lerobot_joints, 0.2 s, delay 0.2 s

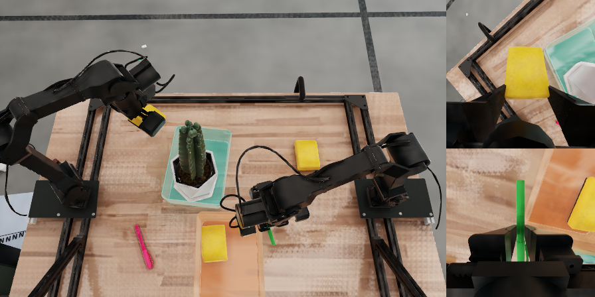R joints 16 107 78 -56 3 90, -92 -110 96, 3 9 -100, -28 96 8, 10. L joints 46 85 72 -69 -7 -13, 194 256 180, 19 -1 -98, -59 -80 -10, 61. Camera -317 -10 1010, 45 2 -90, 1 -100 -2
{"right_j1.pos": 16.3, "right_j2.pos": 106.7, "right_j3.pos": 78.2, "right_j4.pos": -56.2, "right_j5.pos": 2.7, "right_j6.pos": 89.5, "right_grip.pos": 12, "left_j1.pos": 46.1, "left_j2.pos": 84.8, "left_j3.pos": 72.2, "left_j4.pos": -69.4, "left_j5.pos": -6.7, "left_j6.pos": -13.3, "left_grip.pos": 76}

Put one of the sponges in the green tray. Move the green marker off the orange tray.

{"right_j1.pos": 8.2, "right_j2.pos": 103.4, "right_j3.pos": 62.3, "right_j4.pos": -46.5, "right_j5.pos": 3.2, "right_j6.pos": 103.0, "right_grip.pos": 0, "left_j1.pos": 50.7, "left_j2.pos": 84.7, "left_j3.pos": 67.6, "left_j4.pos": -60.2, "left_j5.pos": 10.6, "left_j6.pos": 26.5, "left_grip.pos": 61}
